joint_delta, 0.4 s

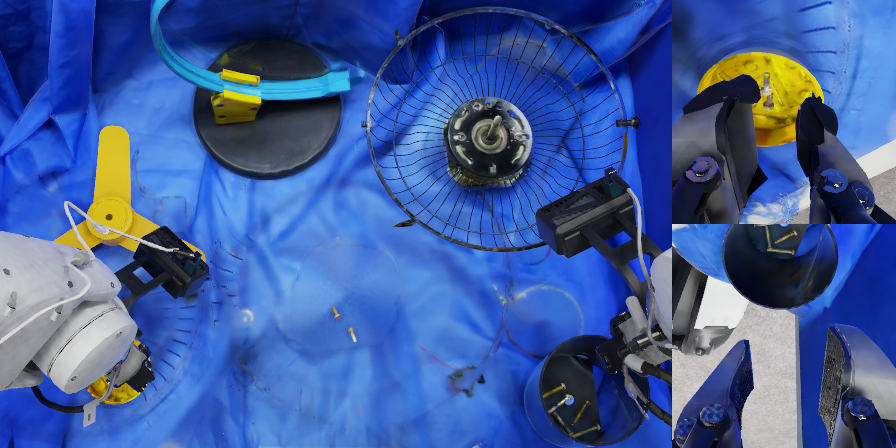R joints -101 84 91 -129 65 -6 32, 291 -249 254, 0 0 -100, 43 -90 1, 35. L joints -28 -75 73 -107 -35 7 -17, 319 216 51, 0 -1 -100, -70 -72 1, 16. Camera 186 4 1022, 27 -1 -96, -3 -100 0

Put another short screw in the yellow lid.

R500500500500500500500501 L498501500498498500495501
